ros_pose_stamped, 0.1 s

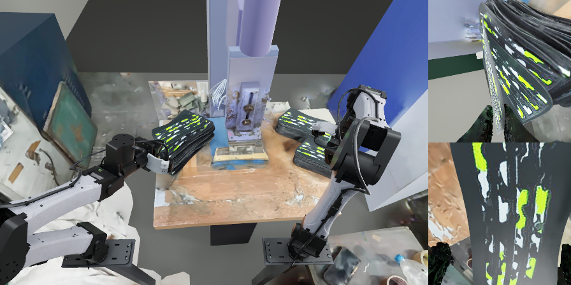R 302 -466 97, -12 6 -99, 85 -50 -13, 93. L 311 130 148, 78 -46 -42, -37 22 -91, 12. Camera -176 -43 853, 57 -1 -82, -1 -100 0
right_pose: {position: {x: 0.3021, y: -0.4663, z: 0.0974}, orientation: {x: -0.867, y: -0.495, z: 0.035, w: 0.056}}
right_gripper: {position: 0.0932}
left_pose: {position: {x: 0.3114, y: 0.1300, z: 0.1476}, orientation: {x: -0.419, y: 0.733, z: -0.465, w: 0.267}}
left_gripper: {position: 0.0119}

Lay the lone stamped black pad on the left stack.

right_pose: {position: {x: 0.3020, y: -0.4663, z: 0.0974}, orientation: {x: -0.866, y: -0.495, z: 0.034, w: 0.055}}
right_gripper: {position: 0.0940}
left_pose: {position: {x: 0.3079, y: 0.1309, z: 0.1226}, orientation: {x: -0.433, y: 0.765, z: -0.415, w: 0.236}}
left_gripper: {position: 0.0188}
